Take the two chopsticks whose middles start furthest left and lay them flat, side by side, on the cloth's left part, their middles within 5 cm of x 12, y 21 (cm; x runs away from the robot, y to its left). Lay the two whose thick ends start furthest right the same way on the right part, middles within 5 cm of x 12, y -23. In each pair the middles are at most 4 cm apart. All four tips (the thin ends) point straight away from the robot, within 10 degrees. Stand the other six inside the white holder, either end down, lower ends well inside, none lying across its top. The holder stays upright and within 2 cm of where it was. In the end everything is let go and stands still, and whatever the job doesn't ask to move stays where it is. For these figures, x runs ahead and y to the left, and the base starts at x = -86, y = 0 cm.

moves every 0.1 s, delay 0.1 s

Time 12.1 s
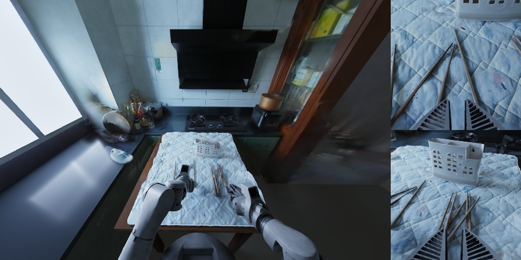C533 R545642330481556581597500523020e561582177 L490662351510577563599501484019e441606231 E500533

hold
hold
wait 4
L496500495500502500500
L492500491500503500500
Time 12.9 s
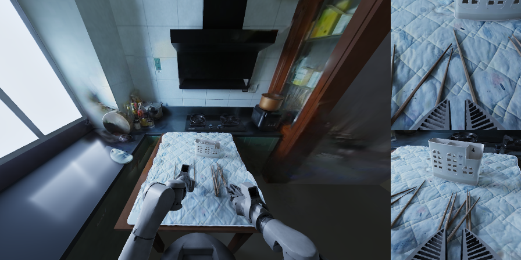C533 R545642330481556581597500523020e561582177 L491662351511577563599500483019e440606231 E500533

L488501489500503500500
L489501488500503500500
L488501488500503500500
L488500488500504500500e473493491
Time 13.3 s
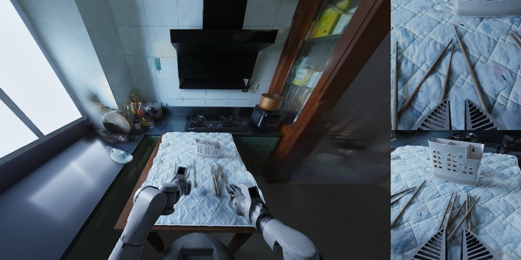C533 R545642330481556581597500523020e561582177 L487662347514577562598500479019e434604228 E500533

L488500488501504501500e472491492
L488500493
L491500492500502500500
L491499490500503499500
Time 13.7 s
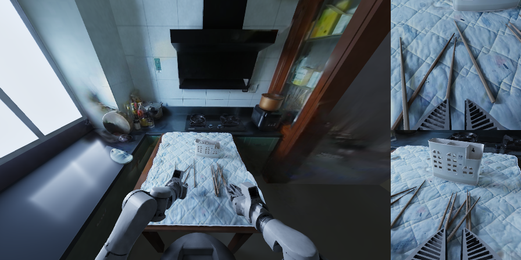C533 R545642330481556581597500523020e561582177 L483662343516577562597500475019e425602225 E500533

L489499489500503500500
L490500488500503501500e473487494
L490500489501503500500e471485494
L484500491501503501500
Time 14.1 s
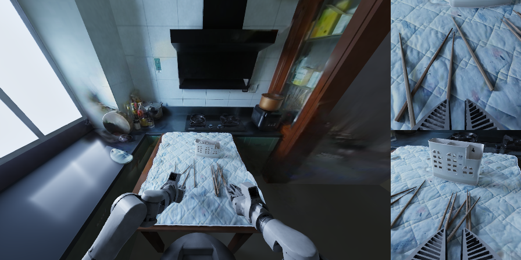C533 R545642330481556581597500523020e561582177 L480662339519577561596499470019e418598222 E500533

L488500488500504501500
L493499491500503500500
L499504499
L503509505
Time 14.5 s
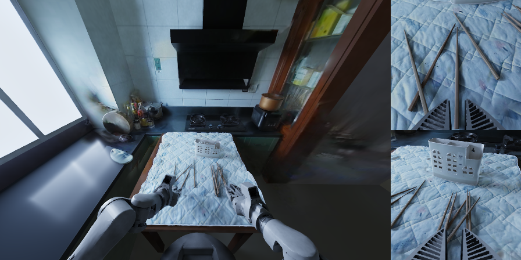C533 R545642330481556581597500523020e561582177 L476662336521577560594500467019e410594220 E500533

L503511508e493498513
L501508510e492498513
L498507509
L500508506
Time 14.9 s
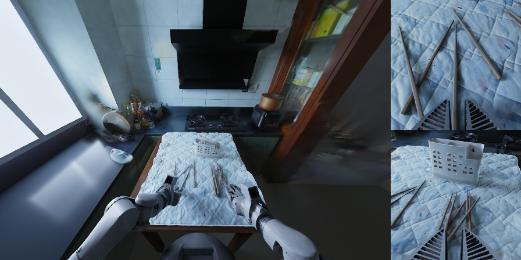C533 R545642330481556581597500523020e561582177 L477667338522577560594499467019e408593223 E500533

L500506503
L499504502
L500501502501500501480
L500500501501500501480
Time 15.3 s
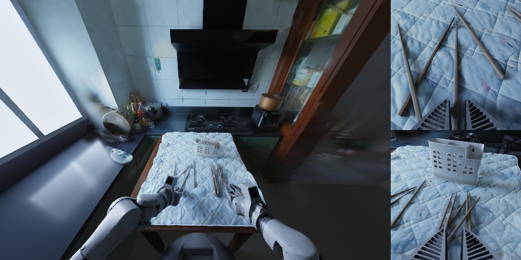C533 R545642330481556581597500523020e561582177 L477669339522577560594499467012e408593224 E500533

L499499502501500500495
L499499501500500500495
L498500501500500500495
L499490501
